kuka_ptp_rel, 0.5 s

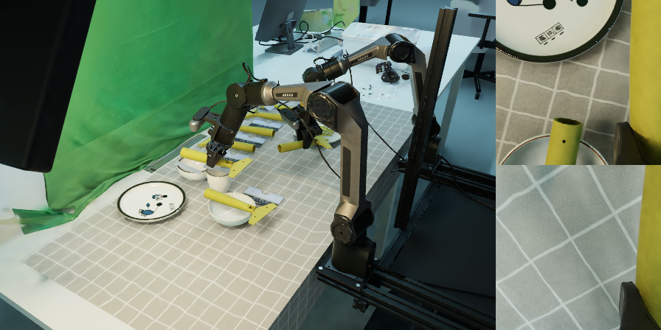R joints 34 111 -79 -3 54 -27, 317 -78 58, 4 5 -100, 87 -48 1, 24. L joints -7 97 -77 12 51 -27, 411 276 137, 38 9 -92, 25 -97 1, 24. Camera -250 1087 746, 48 -71 -52, -83 -56 0

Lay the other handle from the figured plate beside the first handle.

R: PTP_REL {A1 -0.72, A2 -2.33, A3 3.87, A4 -0.35, A5 -1.29, A6 9.97}
R: GRIP(13.2)
L: PTP_REL {A1 -10.05, A2 -6.01, A3 8.12, A4 3.87, A5 -2.79, A6 -9.35}
L: GRIP(13.2)
